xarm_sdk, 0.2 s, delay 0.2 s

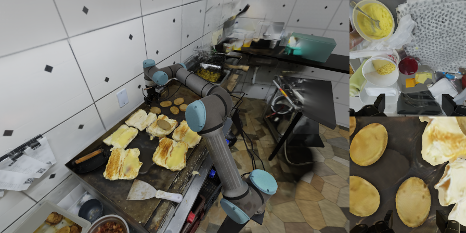R 768 -699 206, -1 0 -100, 7 100 0, 70. L 377 575 431, 51 0 -86, -3 100 -1, 87. Camera 147 8 904, 40 -64 -65, -85 -53 1
right.set_servo_cartesian([768.2, -698.7, 206.2, -179.9, -0.4, 175.8])
right.set_gripper_position(680)
left.set_servo_cartesian([377.2, 574.8, 430.7, -179.2, 30.4, -178.1])
left.set_gripper_position(845)

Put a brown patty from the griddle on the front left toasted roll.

right.set_servo_cartesian([766.9, -699.0, 173.1, -179.9, -0.4, 175.9])
right.set_gripper_position(685)
